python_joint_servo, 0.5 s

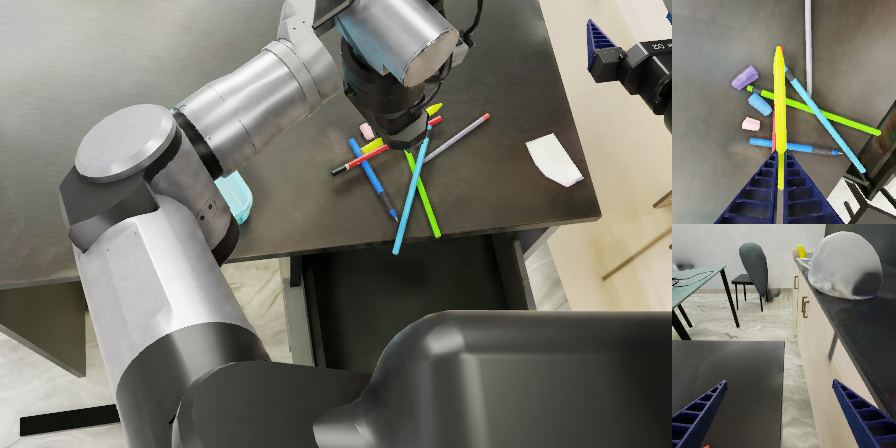R joints -10 -9 -3 -115 -18 45 -96, 532 -214 493, 94 15 -30, 16 -99 -2, 103. L joints -61 34 -48 -81 58 83 93, 437 76 376, 12 -17 -98, -82 -58 0, 8. Camera 4 199 1160, 37 -7 -93, -2 -100 6
right.servo_j([-0.174, -0.165, -0.052, -2.015, -0.306, 0.793, -1.676])
right.gripper.move(0.103)
left.servo_j([-1.057, 0.588, -0.832, -1.416, 1.020, 1.453, 1.625])
left.gripper.move(0.008)

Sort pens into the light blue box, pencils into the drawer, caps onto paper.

left.servo_j([-0.800, 0.845, -0.670, -1.822, 0.925, 1.540, 0.986])
left.gripper.move(0.000)
